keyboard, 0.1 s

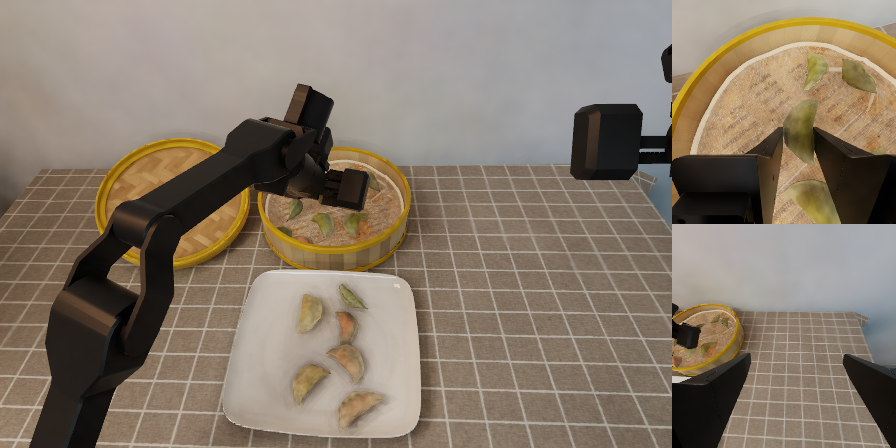R 292 252 342, -1 62 79, 100 2 -1, 86. L -39 483 544, 20 80 57, 95 -1 -32, 24. Camera 545, -2 72 69, 100 3 0

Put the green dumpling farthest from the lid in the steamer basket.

L> z19
